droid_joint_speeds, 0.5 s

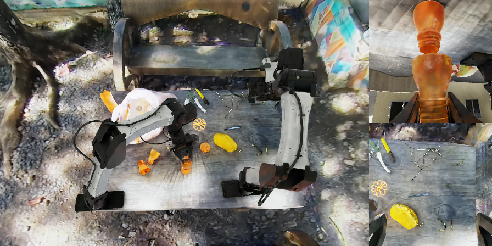R joints -13 76 97 -83 -5 -12, 274 -361 309, 48 -2 -88, -2 -100 2, 98. L joints -57 123 104 -83 41 -72, 112 -62 125, -63 -23 -74, 33 -94 1, 30. Camera -156 -42 937, 47 -3 -88, -9 -100 -1

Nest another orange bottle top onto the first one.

[0.00, 0.00, 0.00, 0.00, 0.00, 0.00, 0.00, 0.00, 0.02, -0.13, 0.15, 0.00, 0.00, 0.83]
